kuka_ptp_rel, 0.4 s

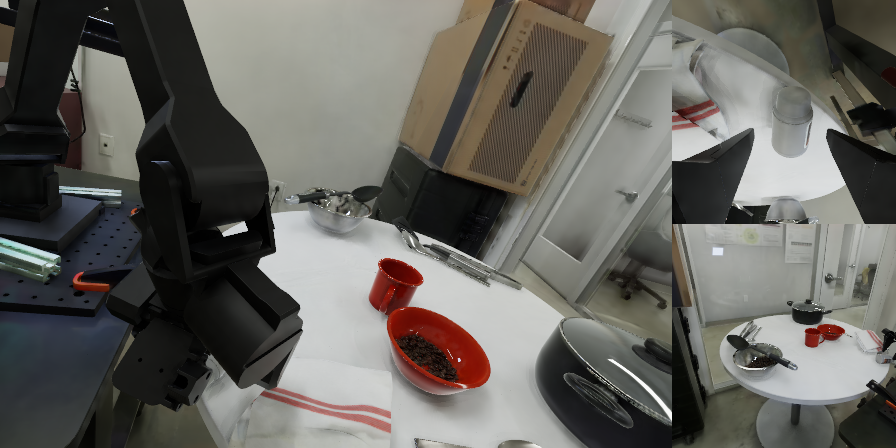R joints -48 125 79 -53 -23 68, 286 -213 50, 20 38 -91, -88 47 0, 66. Camera 273 -514 359, 31 87 -37, 93 -21 29

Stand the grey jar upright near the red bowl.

PTP_REL {A1 0.14, A2 0.91, A3 -0.57, A4 1.54, A5 -0.02, A6 0.16}
